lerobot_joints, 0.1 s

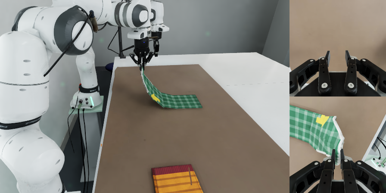R joints 49 15 8 -86 -1 102 133, 353 138 241, 0 1 -100, -97 -26 -1, 12. L joints 2 -13 6 -125 1 113 13, 478 516 201, 0 0 -100, -3 -100 0, 41. Camera 297 -800 595, 7 87 -49, 100 -8 0
{"right_j1.pos": 49.1, "right_j2.pos": 15.4, "right_j3.pos": 7.7, "right_j4.pos": -86.1, "right_j5.pos": -1.4, "right_j6.pos": 102.0, "right_j7.pos": 133.0, "right_grip.pos": 14, "left_j1.pos": 2.3, "left_j2.pos": -12.9, "left_j3.pos": 6.2, "left_j4.pos": -124.9, "left_j5.pos": 1.1, "left_j6.pos": 113.2, "left_j7.pos": 13.0, "left_grip.pos": 46}

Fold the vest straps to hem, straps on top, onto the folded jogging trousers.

{"right_j1.pos": 48.7, "right_j2.pos": 14.0, "right_j3.pos": 7.5, "right_j4.pos": -85.2, "right_j5.pos": -1.4, "right_j6.pos": 99.0, "right_j7.pos": 132.7, "right_grip.pos": 0, "left_j1.pos": 2.3, "left_j2.pos": -12.9, "left_j3.pos": 6.2, "left_j4.pos": -124.9, "left_j5.pos": 1.1, "left_j6.pos": 113.2, "left_j7.pos": 13.0, "left_grip.pos": 46}
